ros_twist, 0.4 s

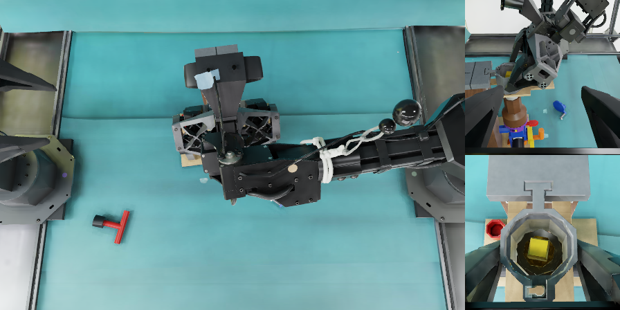R 70 22 248, 70 9 -71, 12 -99 -1, 49. L 0 231 403, 0 -99 -13, -100 1 0, 61. Camera -158 -3 784, 26 2 -96, 0 -100 -2

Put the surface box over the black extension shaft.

right_twist: {linear: {x: 0.000, y: 0.001, z: 0.002}, angular: {x: 0.01, y: -0.01, z: 0.00}}
right_gripper: {position: 0.066}
left_twist: {linear: {x: 0.000, y: 0.000, z: 0.000}, angular: {x: 0.00, y: 0.00, z: 0.00}}
left_gripper: {position: 0.062}
